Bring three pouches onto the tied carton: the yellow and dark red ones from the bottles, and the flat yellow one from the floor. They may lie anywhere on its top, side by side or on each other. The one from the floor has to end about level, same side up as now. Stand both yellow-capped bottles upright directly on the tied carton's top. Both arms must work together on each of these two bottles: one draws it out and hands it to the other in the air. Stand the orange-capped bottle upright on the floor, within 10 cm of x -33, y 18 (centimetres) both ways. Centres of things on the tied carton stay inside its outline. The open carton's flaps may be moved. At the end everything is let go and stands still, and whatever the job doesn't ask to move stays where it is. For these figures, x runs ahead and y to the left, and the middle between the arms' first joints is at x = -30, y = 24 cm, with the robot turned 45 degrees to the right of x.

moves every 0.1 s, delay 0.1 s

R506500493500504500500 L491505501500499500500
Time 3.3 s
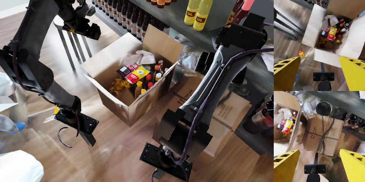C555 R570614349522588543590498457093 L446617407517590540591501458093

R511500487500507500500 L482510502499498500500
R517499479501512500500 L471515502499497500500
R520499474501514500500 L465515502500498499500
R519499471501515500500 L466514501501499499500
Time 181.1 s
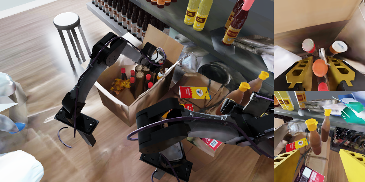C555 R603641331545540580587500451092 L537706443560572535549501413029

R498504500 L493512496498498504472
R498504500 L494512496498498504472
R498504500 L494499496498498504490
R498504500 L494486496498499504490
R498504500 L494467496498499504490
R498504500 L493449496498498504490
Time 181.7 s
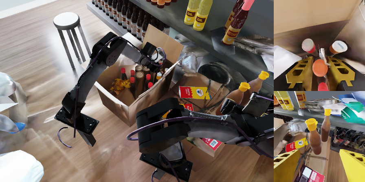C555 R603642331545540580587500451092 L537706443559573535549501413029

R499503500 L493429496498498502490
L497430500
L501415505504498497490
L502427506505499496490
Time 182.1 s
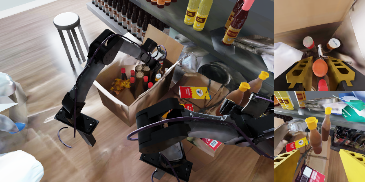C555 R603642331545540580587501451092 L535699440555578530549499413029

L502415507506498495490
L502425507506498495490
L502409508507498494490
L502418508508498493490
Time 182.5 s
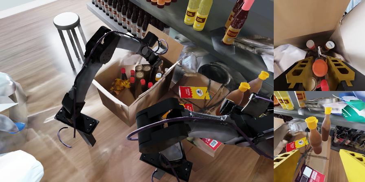C555 R603643331544540580587501451092 L534690439554579529549498413029

L502428508508499493490
L501416508508499492490
L501425508508498493490
L501406506508499492490
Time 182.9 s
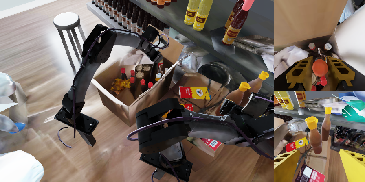C555 R603643331544540580587501451092 L534683439554579529549498413029

L502413506509499491490
L502422507509499491490
L500412505509499491490
L499424504507499492490
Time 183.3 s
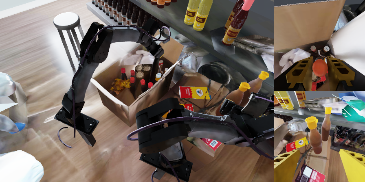C555 R603643331544540580587501451092 L535672440555578530549499413029

L498407503508499492490
L497416502508499491490
L497425502508499492490
L493415498508499491490
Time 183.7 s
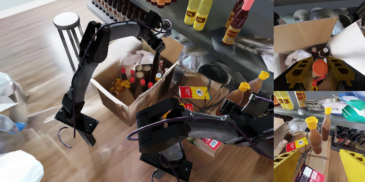C555 R603643331544540580587501451092 L536662441555578530549499413029

L493424498507499492490
L493429499507499492490
L491414497509499490490
L492421497508499490490
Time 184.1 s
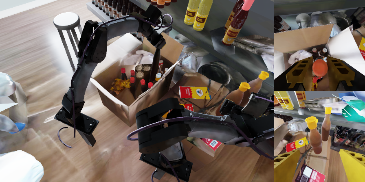C555 R603643331544540580587501451092 L535656440555578530549499413029

L492425498508499490490
L486412492509499489490
L487420492508499490490
L488427493508499490490
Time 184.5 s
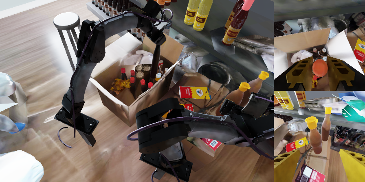C555 R603643331544540580587501451092 L534648439555577531549499413029

L484414489509499489490
L486423491509499489490
L487429493508499490490
L481418485509499488490
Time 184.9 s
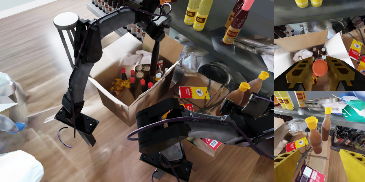C555 R603643331544540580587501451092 L532640437556577531549500413029

L483426487508499489490
L484432489508499489490
L479423483508499488490
L482433486507499489490
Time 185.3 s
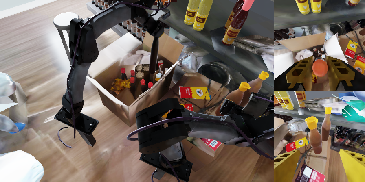C555 R603643331544540580587501451092 L529632434558575533549500413029

L474422477507499489490
L478429481508499489490
L472418474508499489490
L478427480508500489490
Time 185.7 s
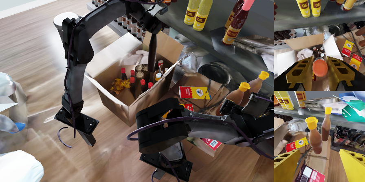C555 R603643331545540580587501451093 L525624430559574534550500413029

L472419474508500488490
L477430479508500489490
L471421472508499488490
L476430477508499489490
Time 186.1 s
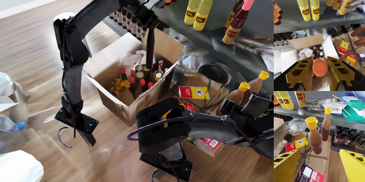C555 R603643331545540580587501451093 L521614426560572534550500413029

L471421471508499488490
L475432476508500489490
L470424470508500488490
L474436474507500489490
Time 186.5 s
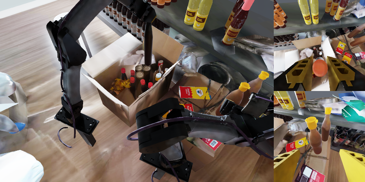C555 R603643331545540580587501451093 L516603421562570536550500413029

L478446479507500490490
L484458485506500491490
L487464488506499492490
L488464490506499492490
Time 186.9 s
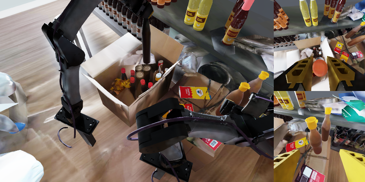C555 R603643331545540580587501451093 L513597418563569536550500413029

L489462492507499491490
L490462493508499490490
L491463493508499490490
L491464494508499491490
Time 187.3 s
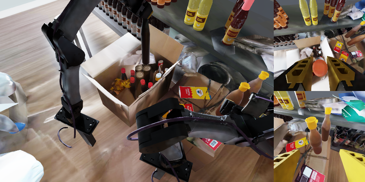C555 R603643331545540580587501451093 L513597417563569536550500413029

L491464494508499491490
L491463494508499491490
L491464493508499491490
L491464493508499491490
L491464494508499491490
L491464494508499491490
L491464494508499491490
L491463494508499491490
L491464494508499491490
L491465494507500491490
L491465494507500491490
L492465494507500491490
L493465493507500491490
L493466493507500491490
L493467493507500491490
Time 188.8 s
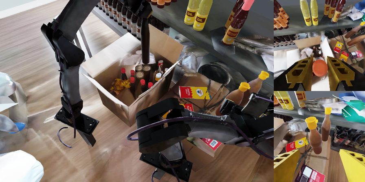C555 R603643331545540580587501451093 L512596417563569536550500413029

L493467493507500491490
L495463479507502491490
L496460465507503491490
L498458453507505492490
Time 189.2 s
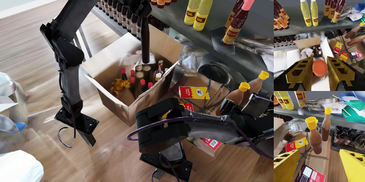C555 R603643331545540580587501451093 L512595416564568537550500413029

L498459446506505492490
L496463448505504494490
L492471463504501495490
L491474466504500496490
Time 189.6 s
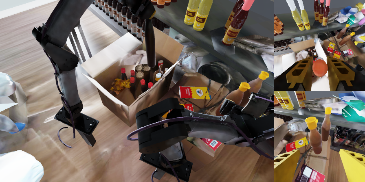C555 R603643331545540580587501451093 L515587400570564531541499409029

L490472465505499496490
L490467460506500495490
L489465465506500493490
L487465464505500492490
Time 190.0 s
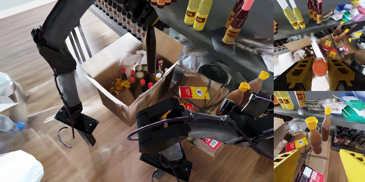C555 R603643331545540580587501451093 L517586388570566527536499407029

L486469463505500493490
L486471459505501494490
L487473467505501493490
L486475468504501493490
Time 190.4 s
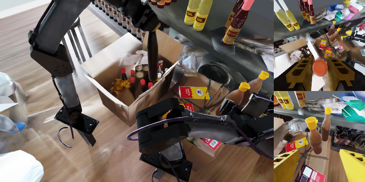C555 R603643331545540580587501451093 L518583375572566522530500405029

L485478468504502493490
L485483464505503494490
L488487470504502495490
L489490471503503495490
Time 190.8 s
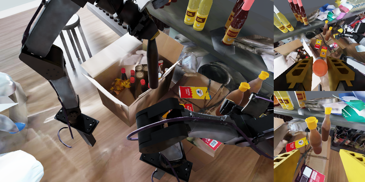C555 R603643331545540580587501451093 L516582361574565516521500402029

L491491473503503494490
L491494469503504494490
L493488475503503492490
L495489477503503490490
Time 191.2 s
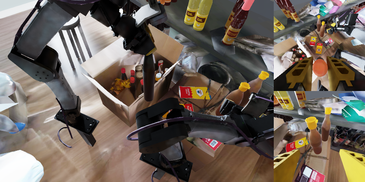C555 R603643331545540580587501451093 L514586348572569508511500401029

L496494478503502490490
L496501475503503491490
L497496481502502490490
L499501489501500490490
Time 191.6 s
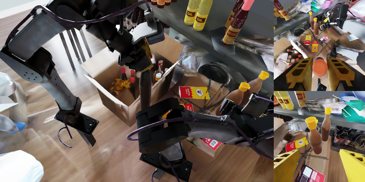C555 R603643331545540580587501451093 L512592337571570501501501400029

L501507494501498489490
L500515494502499490490
L501507495502499490490
L503506498501498489490
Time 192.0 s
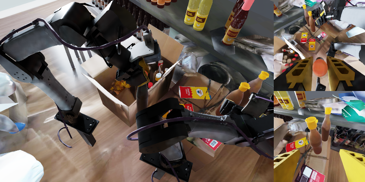C555 R603643331545540580587501451093 L510602332569573498496501400029

L505509501501497488490
L503517502501497489490
L503510502501497490490
L504510502501497489490
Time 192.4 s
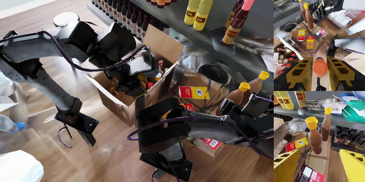C555 R603643331545540580587501451093 L508614330567574497495501400029

L506511501501497489490
L505518501501497489490
L505511502501497490490
L506512503501497490490
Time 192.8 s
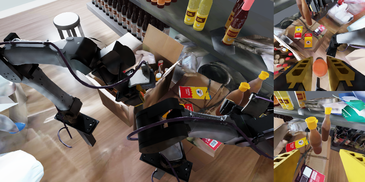C555 R603643331545540580587501451093 L507625329566575496493501400029

L507513503501497489490
L506519502501497489490
L506512503501497490490
L507513503501497490490
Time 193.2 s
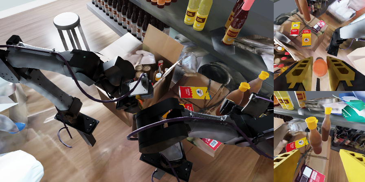C555 R603643331545540580587501451093 L507636328566575495492501400029

L509514504500497489490
L509521504500497489490
L508514504501497490490
L509513503500497489490
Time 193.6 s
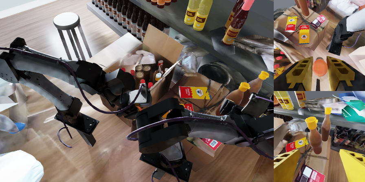C555 R603643331545540580587501451093 L506649328564577495492501400029

L511514503500497488490
L511521503500497489490
L510515503501497490490
L511516503501497490490
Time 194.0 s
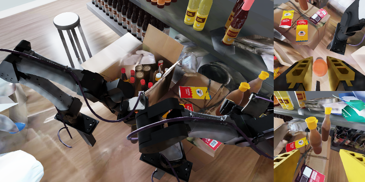C555 R603643331545540580587501451093 L505660328564576495492501400029

L513520503501497490490
L513528503501497491490
L511522504501497492490
L512521504501497492490
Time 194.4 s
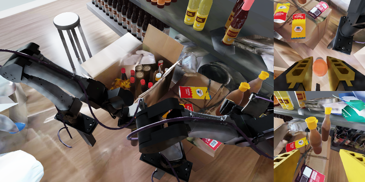C555 R603643331545540580587501451093 L505672328564576495492501400029

L514520503500497490490
L514526503500497490490
L512519503500497491490
L512516503500497491490
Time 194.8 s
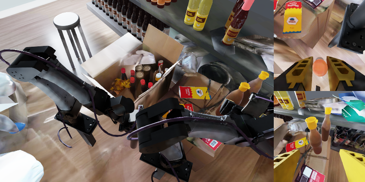C555 R603643331545540580587501451093 L504685328563577496492501400029

L514511503500497490490
L515511503500497489490
L512511503500497491490
L510507503500497491490
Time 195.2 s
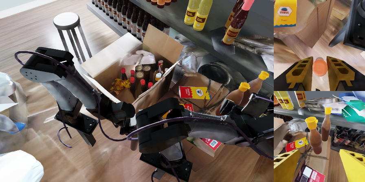C555 R603643331545540580587501451093 L505693328563577495492501400029

L510502503500497491490
L510499503500497491490
L509498504501497492490
L507500504501497493490
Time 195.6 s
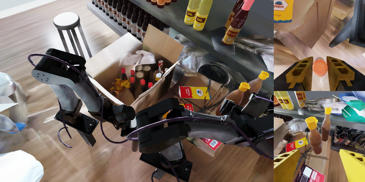C555 R603643331545540580587501451093 L506698328565576495492500400029

L505501505501497494490
L503503505501497495490
L503501505501497495490
L503498505501497495490
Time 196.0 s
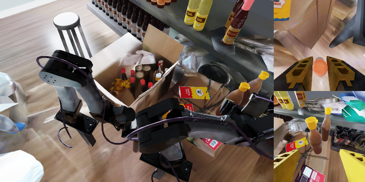C555 R603643331545540580587501451093 L507700328565575495492500400029

L504495505501497495490
L504494505501497495490
L503494505501497495490
L502495505501497496490
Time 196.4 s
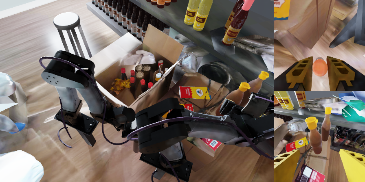C555 R603643331545540580587501451093 L507700327566575495492500400029

L502495505501497496490
L501496505501497496490
L501496505501497496490
L501496505501497496490
L501496505501497496490
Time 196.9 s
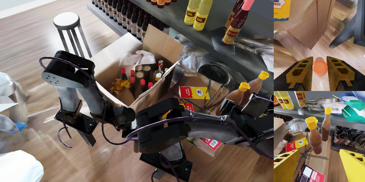C555 R603643331545540580587501451093 L507700327566575495492500400029

L501496505501497496490
L501496505502497497490
L502496505502497497490
L502497505502497497490
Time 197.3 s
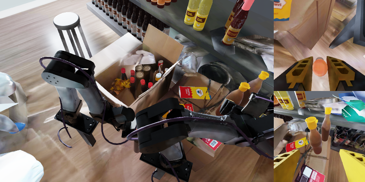C555 R603643331545540580587501451093 L507700328567574495492500400029

L502496505502497497490
L502496505502497497490
L502497505502497497490
L502496505502497497490
L502496505502497497490
L502496505502497498490
L502497505502498498490
L502496504502498498490
L502496504502498498490
L502496504502498498490
L502496505502498498490
L502503504501498497490
L502509504501498497490
L501514504501498497490
L501514504501498497490
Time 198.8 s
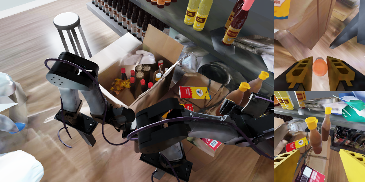C555 R603643331545540580587501451093 L507703328567574495493500400029

L503510503501498495490
L506506503501498494490
L505503503501498495490
L501503503501498497490
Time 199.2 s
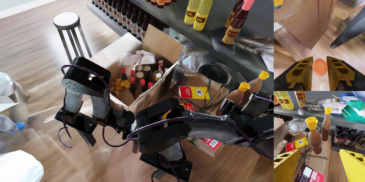C555 R603643331545540580587501451093 L508707328569573496493501400029

L498503503501498499540
L497503503501499500540
L495504503501499501540
L492508504501499504528
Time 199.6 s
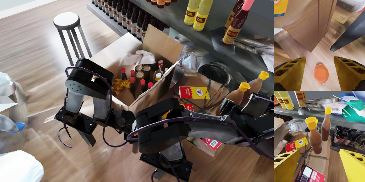C555 R603643331545540580587501451093 L510705328572569496494500400068

L490510504502499505522
L489511504502499506509
L489511503502499506500
L489511504502499506500
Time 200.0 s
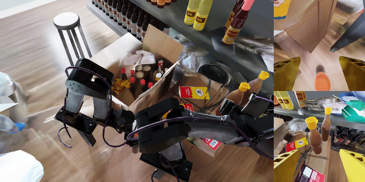C555 R603643331545540580587501451093 L510705328573568496494500400093

L489511504502499506500
L489497504502499506500
L489484505502499506500
L485470506502499505500
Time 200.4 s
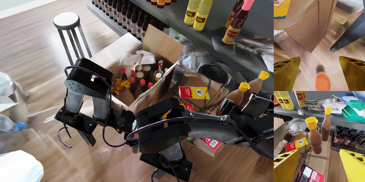C555 R603643331545540580587501451093 L510703328573568495494500400093

L480467508502499507500
L470476511503499511500
L463485513503499515500
L466503512503499517500
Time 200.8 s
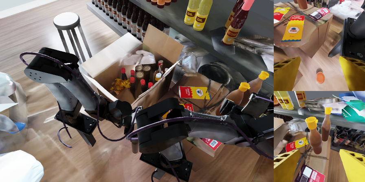C555 R603643331545540580587501451093 L512684328579560495494499400093

L472517509503500517500
L478526506503501517500
L484521504503501513500
L488515503502501510500
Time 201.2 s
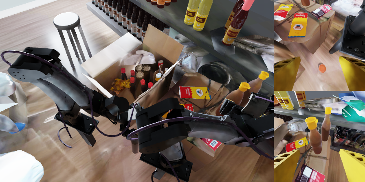C555 R603643331545540580587501451093 L507683330575566497496500400093

L490512502502501508500
L491511502502501507500
L492510502502501507500
L492510502502501507500
